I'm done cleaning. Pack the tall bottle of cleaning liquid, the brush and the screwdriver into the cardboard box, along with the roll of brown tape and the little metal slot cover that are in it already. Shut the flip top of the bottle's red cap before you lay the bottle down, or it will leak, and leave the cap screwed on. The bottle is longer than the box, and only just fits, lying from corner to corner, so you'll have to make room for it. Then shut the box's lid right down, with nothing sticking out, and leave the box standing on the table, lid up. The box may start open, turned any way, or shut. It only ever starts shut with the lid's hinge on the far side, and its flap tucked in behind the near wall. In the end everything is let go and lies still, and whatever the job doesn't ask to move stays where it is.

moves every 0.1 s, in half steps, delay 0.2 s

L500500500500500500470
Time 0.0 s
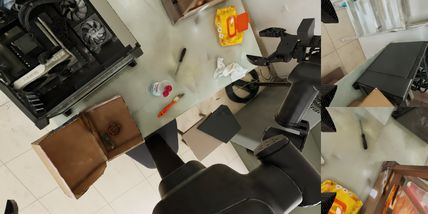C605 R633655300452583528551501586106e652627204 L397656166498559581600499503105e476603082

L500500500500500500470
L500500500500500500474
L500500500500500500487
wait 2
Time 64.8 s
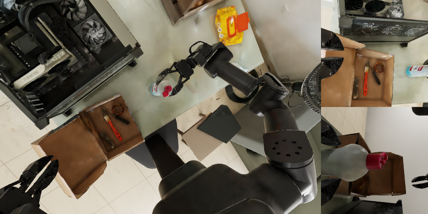C605 R545683250430517431430500571063e633629242 L452632202526588539553521418012e448571092

L522494511506512502500
Re501492509 L527494513508516502500
Re501492509 L528496511508516501500
L528496511506514500500
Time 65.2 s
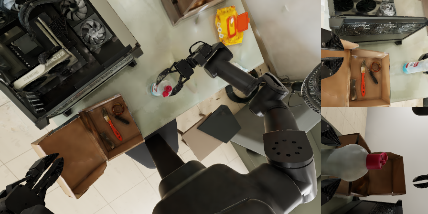C605 R545683250429517431430500572063e633629242 L456631203528587540547524415012e448571093

L516498507504508501500
L518496508506510502494
L523496512506512502494
L527496513506514502500
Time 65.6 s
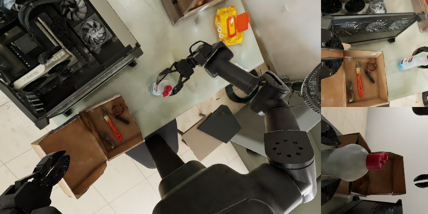C605 R545683250430517431430500571063e633628243 L461630206531586541539528412007e447571094

L529496514508516502500
L530498512508516501500
L519500506504510499500
L517500506504508501496
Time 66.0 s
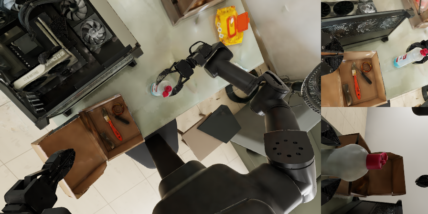C605 R545683250430517431430500571063e633628243 L466630208534584542530533410002e446571095

L522498511506512502500
L530498512506514502500
L530500512506514502500
L530500512508516502500
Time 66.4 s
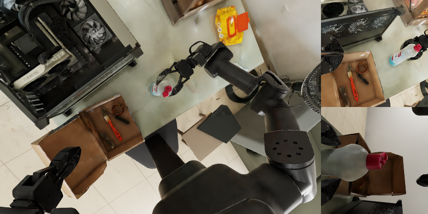C605 R545683250430517431430500571063e633628243 L469629210536583543523536410000e444572096

L518500508504510499500
L518500508504508499500
L522500511506512502500
L528500511506514502500
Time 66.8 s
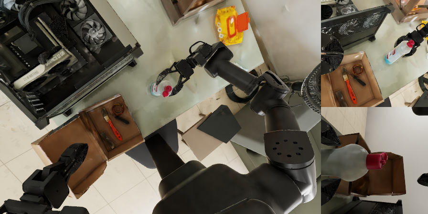C605 R545683250430517431430500571063e633628243 L474629212539581543515540410000e442572099

L530500512506514500500
L530500512506516500500
L519500506504510501500
L515502507504508501500
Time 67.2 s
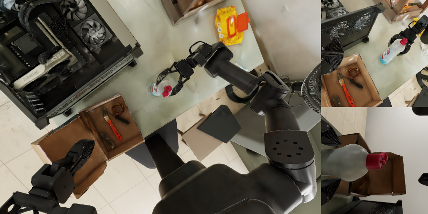C605 R545683250430517431430500571063e633628243 L480629214543580542505544411000e440573102

L522502511506512502500
L528502511508514501500
L527502513508514501500
L525502512506514502500
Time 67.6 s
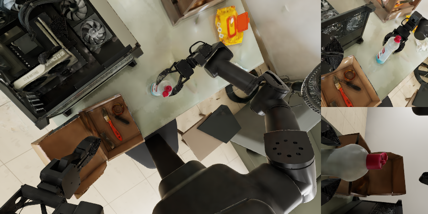C605 R545683250430517431430500571063e633628243 L484629216545578542498548412000e437573105

L516500507504508501500
L516502507504508501500
L522504509506512502500
L528506511506516500500
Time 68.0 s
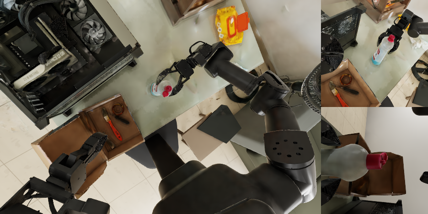C605 R545683250430517431430500571063e633628243 L489629218548577541490552415000e434574110

L525506512506514500500
L525506512506514502500
Re502494507 L518504508504510501500
Re502492507 L516504507504508499500
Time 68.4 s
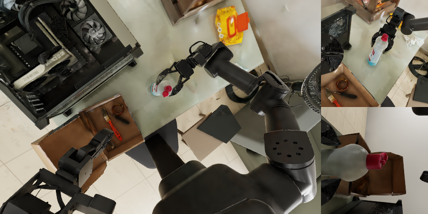C605 R545683250430517431430500571063e633628243 L494630221551576539481555419000e432575115

L520506511506510500500
L525510512506514502500
L525510512506514502500
L525508512506514502500
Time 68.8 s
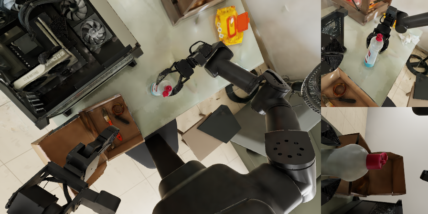C605 R545683250430517431430500571063e633627244 L498631222554575539475558422000e430576119

L518506508504510501500
L518508508504510499500
L520512509506510500500
L524514510506512502500
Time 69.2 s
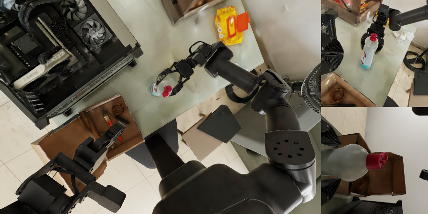C605 R545683250430517431430500571063e633627244 L502632224556574537468561427000e428578125

L524514510506514502500
L523514512506514500500
L518512510504510499500
L518514508504510501500
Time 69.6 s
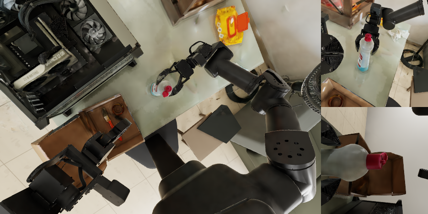C605 R545683250430517431430500571063e633627244 L507635227559573535461564434000e427580131

L520516509506510502500
L524516510506512502500
L522516509504512501500
L522516511506512500500
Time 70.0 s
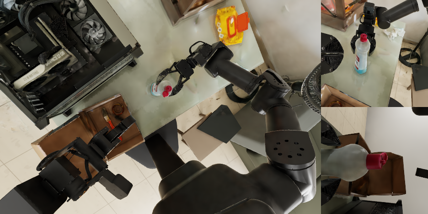C605 R545683250430517431430500571063e633627244 L512638229561572533454566440000e426582138

L520516511506512500500
L522518509504512501500
L522518509504512501500
L522518509506512502500
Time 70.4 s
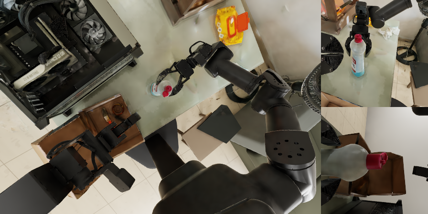C605 R545683250430517431430500571063e633627244 L516641231563571530449568447000e425584145

L522518511506512502500
L522518509504512499500
L522518511504510499500
L520518511506510502500
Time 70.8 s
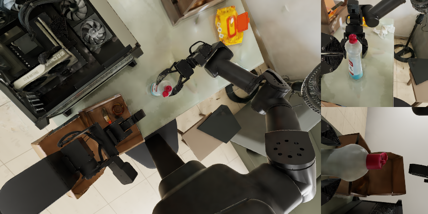C605 R545683250430517431430500571063e633627244 L520644232565571528445569454000e426586151

L522518509506512502500
L522518509506512502500
L520518509504512501500
L518516508504512501500
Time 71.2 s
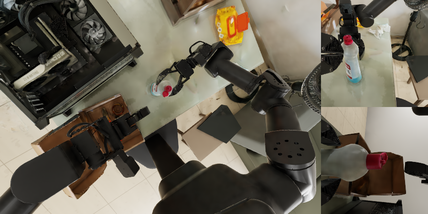C605 R545683250430517431430500571063e633627244 L525648235566570525440570462000e427589158

L516514509504510501500
L515512507504508499500
L513512506504506499500e508516515
L513512506502506501500
